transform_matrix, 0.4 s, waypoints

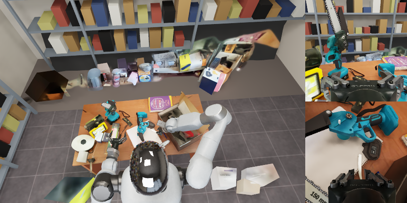R 454 -77 57, 29 33 -90, 90 -42 13, 25. L 428 227 177, 96 -12 -25, -13 -99 0, 102. Camera -140 -8 1393, 56 -3 -83, -8 -100 -1
right matrix: 0.336 0.896 0.289 0.454 0.843 -0.423 0.332 -0.077 0.420 0.132 -0.898 0.057; gripper: 0.025
left matrix: 0.244 -0.126 0.962 0.428 -0.028 -0.992 -0.123 0.227 0.969 0.003 -0.246 0.177; gripper: 0.102

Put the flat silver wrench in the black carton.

right matrix: 0.334 0.895 0.295 0.458 0.841 -0.425 0.336 -0.077 0.427 0.136 -0.894 0.055; gripper: 0.026
